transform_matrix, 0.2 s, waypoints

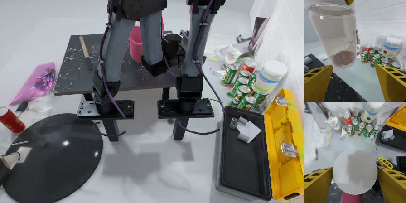R 327 -248 417, -2 -44 -90, -100 0 2, 87. L 253 -217 305, 63 -76 -15, -77 -63 -3, 93. Camera -409 2 749, 64 -4 -76, -4 -100 2
right matrix: 0.007 -1.000 -0.023 0.327 -0.897 0.004 -0.443 -0.248 0.443 0.024 -0.896 0.417; gripper: 0.087
left matrix: 0.072 -0.774 0.630 0.253 -0.138 -0.633 -0.762 -0.217 0.988 -0.032 -0.152 0.305; gripper: 0.093

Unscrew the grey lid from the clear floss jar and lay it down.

right matrix: -0.012 -1.000 -0.007 0.324 -0.870 0.013 -0.493 -0.255 0.493 0.000 -0.870 0.434; gripper: 0.077
left matrix: 0.061 -0.702 0.709 0.272 -0.080 -0.712 -0.698 -0.211 0.995 -0.014 -0.100 0.315
